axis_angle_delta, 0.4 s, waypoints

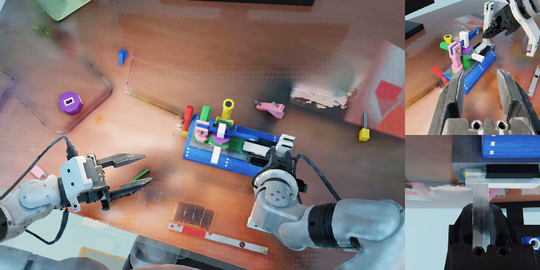R 302 -83 76, 69 0 -72, 0 100 0, 16. L 197 132 155, 55 -82 -16, -82 -56 6, 36. Camera 97 3 961, 22 6 -97, 26 -96 0

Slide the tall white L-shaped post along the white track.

right position: -0.1 0.6 0.0; rotation: -0.85 0.00 -0.52 2.3; gripper: 1.4
left position: 0.0 0.0 0.0; gripper: 3.6
